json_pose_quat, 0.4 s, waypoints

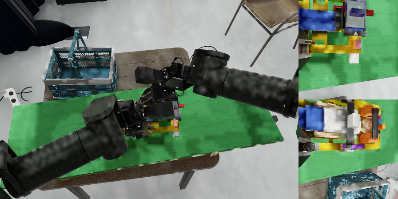R 587 -28 250, 19 56 -81, 98 -6 19, 16. L 482 -12 233, 16 -34 -93, -98 5 -19, 16. Camera 143 37 937, 54 -9 -84, -17 -99 0
{"right": {"position": [0.587, -0.028, 0.250], "rotation": [0.136, -0.673, -0.672, -0.277], "gripper": 0.016}, "left": {"position": [0.482, -0.012, 0.233], "rotation": [0.059, 0.666, -0.721, 0.184], "gripper": 0.016}}

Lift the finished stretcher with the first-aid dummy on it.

{"right": {"position": [0.581, -0.026, 0.265], "rotation": [0.078, -0.642, -0.685, -0.336], "gripper": 0.000}, "left": {"position": [0.481, -0.012, 0.226], "rotation": [0.000, 0.643, -0.724, 0.249], "gripper": 0.000}}
